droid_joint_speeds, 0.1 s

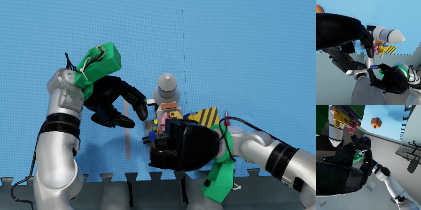R joints -52 -49 72 3 -64 -16 -67, 253 26 187, 34 76 -56, -50 64 58, 4, tips -1 77 130, -1 90 129, -43 38 56. L joints -76 28 -71 69 -47 19 -73, 303 54 201, -83 -55 -10, -49 63 60, 26, tips 10 -70 133, 9 -100 133, -37 -38 67. Camera 79 29 1040, 29 -2 -96, -7 -100 0

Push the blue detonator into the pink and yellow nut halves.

[0.00, -0.01, 0.00, 0.00, 0.00, 0.00, 0.00, 1.00, 0.000, 0.000, 0.000, 0.000, 0.000, 0.000, 0.000, 0.000, 0.000, 0.04, 0.12, 0.01, -0.49, -0.07, 0.28, 0.25, 0.68, 0.000, 0.000, 0.000, 0.000, 0.000, 0.000, 0.000, 0.000, 0.000]
